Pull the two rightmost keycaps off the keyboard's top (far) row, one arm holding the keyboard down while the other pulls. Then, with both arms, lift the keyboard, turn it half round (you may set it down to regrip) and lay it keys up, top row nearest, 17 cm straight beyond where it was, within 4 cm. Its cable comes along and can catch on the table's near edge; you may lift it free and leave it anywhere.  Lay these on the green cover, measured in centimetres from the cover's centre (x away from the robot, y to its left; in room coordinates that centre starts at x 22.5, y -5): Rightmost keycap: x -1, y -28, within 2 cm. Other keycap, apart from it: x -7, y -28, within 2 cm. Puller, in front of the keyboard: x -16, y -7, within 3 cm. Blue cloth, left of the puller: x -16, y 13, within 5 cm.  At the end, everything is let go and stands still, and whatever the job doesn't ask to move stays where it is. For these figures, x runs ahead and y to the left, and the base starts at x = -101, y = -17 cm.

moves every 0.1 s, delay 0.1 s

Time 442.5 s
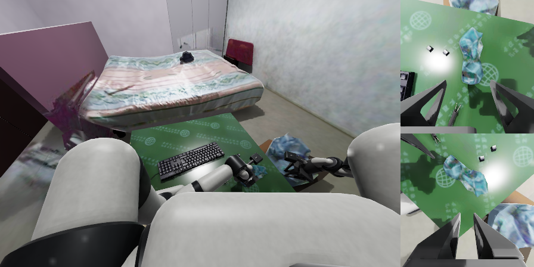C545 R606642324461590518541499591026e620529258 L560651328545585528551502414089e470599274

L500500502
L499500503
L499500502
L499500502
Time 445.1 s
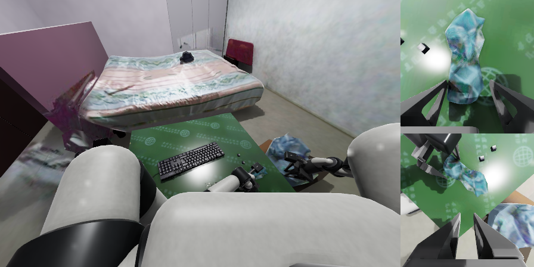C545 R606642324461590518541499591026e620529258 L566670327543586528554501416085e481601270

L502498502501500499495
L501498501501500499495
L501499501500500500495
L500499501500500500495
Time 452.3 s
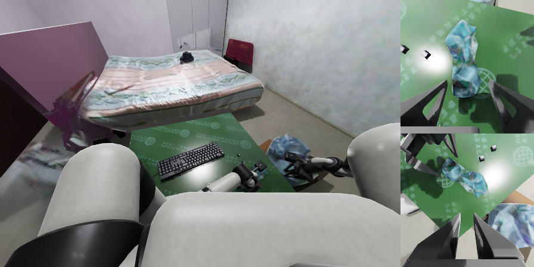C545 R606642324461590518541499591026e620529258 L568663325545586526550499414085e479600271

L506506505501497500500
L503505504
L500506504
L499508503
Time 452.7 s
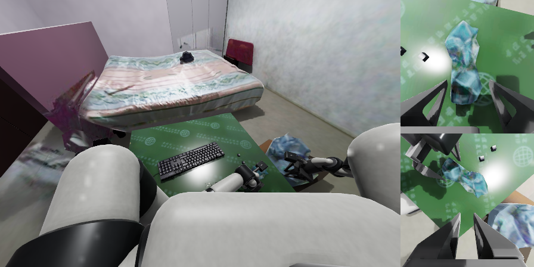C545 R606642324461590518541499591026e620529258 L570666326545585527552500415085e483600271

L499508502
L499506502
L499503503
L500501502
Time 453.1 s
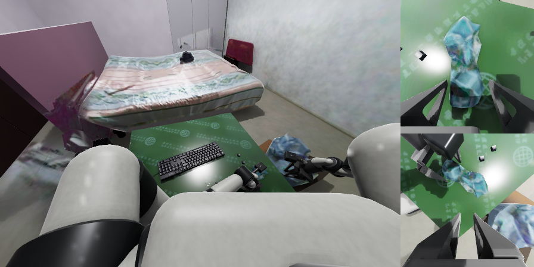C545 R606642324461590518541499591026e620529258 L570668326544585527552500415085e483600271

L500500502
L500500502
L499500502
L499500502
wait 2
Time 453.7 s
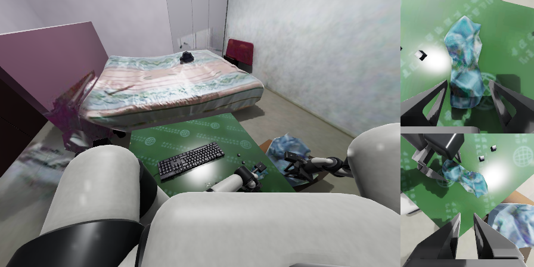C545 R606642324461590518541499591026e620529258 L570669327544585528553500415085e483600271

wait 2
L500501500
L500502500
hold
L500501500
L500501501
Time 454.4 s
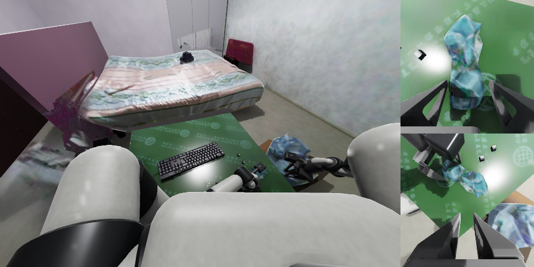C545 R606642324461590518541499591026e620529258 L570669327544585528553500415085e484600271

L500502500
hold
L500501500
L500501501
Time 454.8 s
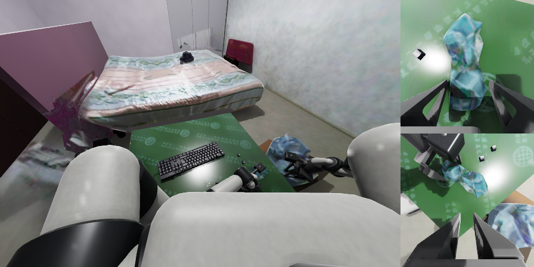C545 R606642324461590518541499591026e620529258 L570670327544585528553501415085e484600271

L500501500
L500502500
L500503499
L500500500
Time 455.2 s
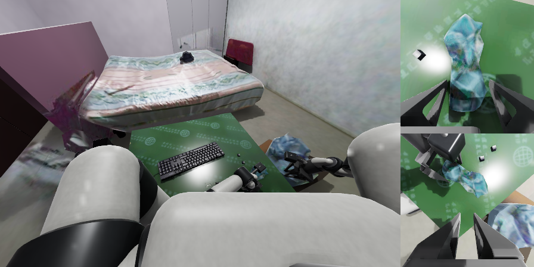C545 R606642324461590518541499591026e620529258 L570670327544585528553501415085e484600271

L500500500
hold
hold
L499500500500500500495
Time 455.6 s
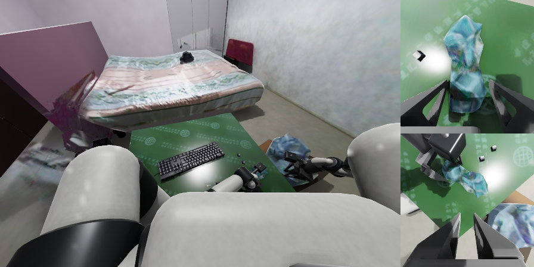C545 R606642324461590518541499591026e620529258 L571670327544585529553501415085e484600271

L499500500500500500495
L499500500500500500495
L499500500500500500495
L499500500500500500495
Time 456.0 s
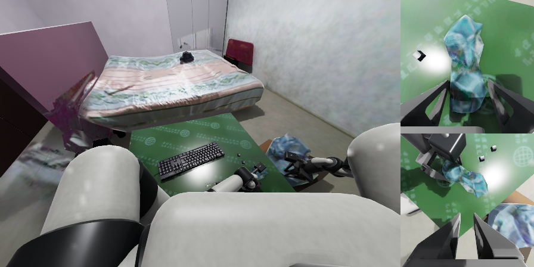C545 R606642324461590518541499591026e620529258 L571670327544585529553501415080e484600271

L500499500500500500495
L500499500500500500495
L500499500500500500495
L500499500500500500495
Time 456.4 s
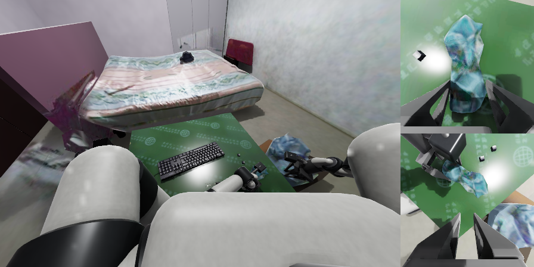C545 R606642324461590518541499591026e620529258 L571670327544585529553501415070e484600271

L500499500500500500495
L500500500500500500495
L500500500500500500495
L500499500500500500495
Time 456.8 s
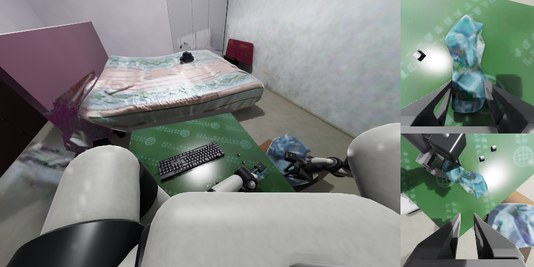C545 R606642324461590518541499591026e620529258 L571670327544585529553501415063e484600271

L500499500500500500495
L500500500500500500495
L501500500500500500495
L500499500500500500507
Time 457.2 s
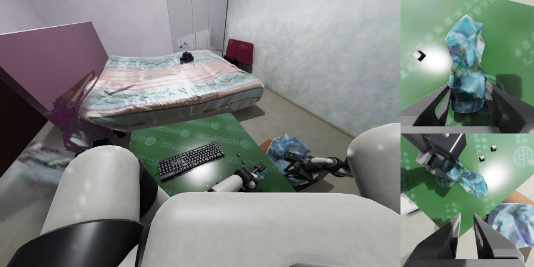C545 R606642324461590518541499591026e620529258 L571670327544585529553501415061e484600271

hold
hold
hold
L499497499
L498495498
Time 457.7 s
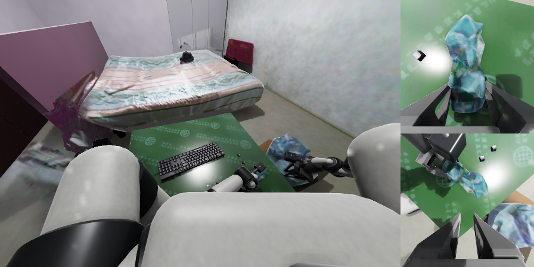C545 R606642324461590518541499591026e620529258 L571670328545585529553501415061e484600271

L496496496
L494499493500502500500
L493500492
L494499492499503500500
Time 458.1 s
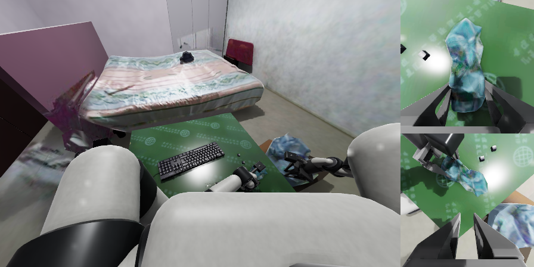C545 R606642324461590518541499591026e620529258 L569669327545584529553501415061e482600270

L496498493
L499498495
L500499497
L501499497
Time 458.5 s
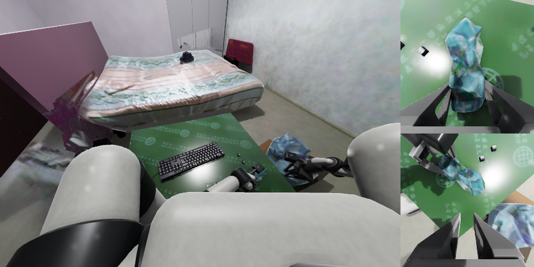C545 R606642324461590518541499591026e620529258 L567668326545584528552501415061e480601270

L501499497
L500499498
hold
hold
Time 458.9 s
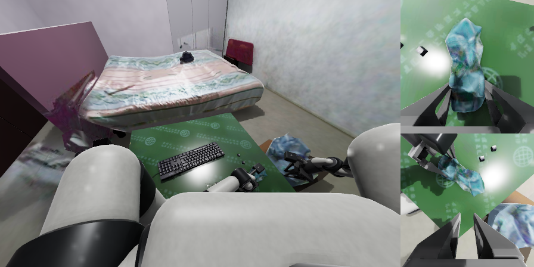C545 R606642324461590518541499591026e620529258 L567668325546585528551501414061e479601270

L490500489500506500500
L479500479500511500500
L476504482500509502500
L473505484500509502500
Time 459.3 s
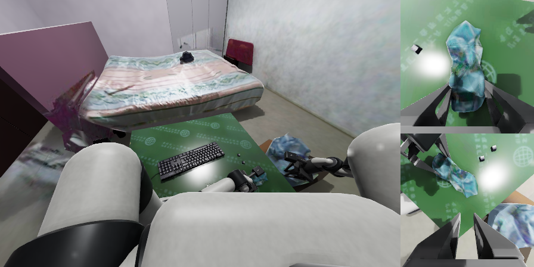C545 R606642324461590518541499591026e620529258 L563668320548584523543500410061e472600270

L473500481500512500500
L476500487501509500500
L470504491501504501500
L470500489
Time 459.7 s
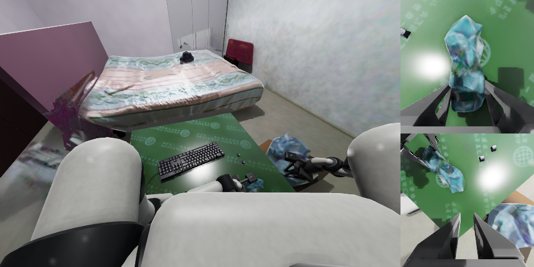C545 R606642324461590518541499591026e620529258 L554669314549585517532501405061e460598270

L475500491500502500500
L471503492
L469499492500502500495
L474500494500502500495
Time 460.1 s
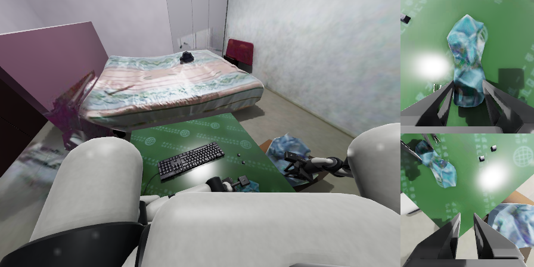C545 R606642324461590518541499591026e620529258 L543668310551585516529500404057e449595268

L471503493500502501495
L469499491500502500495
L473500493501501500495
L470503493500501501495
